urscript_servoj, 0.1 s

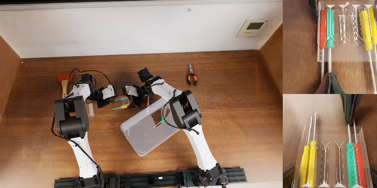R joints 28 146 111 -37 -48 -66, 419 103 15, -15 75 -64, 98 19 -1, 75. L joints 6 127 85 -43 38 85, 426 190 14, 11 -62 -78, -98 -18 0, 1. Camera -1 55 940, 45 -3 -89, -5 -100 1
servoj([0.4800, 2.5534, 1.9425, -0.6539, -0.8304, -1.1566]) # right
rq_move(52) # right
servoj([0.0994, 2.2182, 1.4918, -0.7469, 0.6655, 1.4819]) # left
rq_move(252) # left

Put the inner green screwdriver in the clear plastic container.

rq_move(91) # right
servoj([0.1023, 2.2211, 1.5017, -0.7672, 0.6482, 1.4882]) # left
rq_move(255) # left
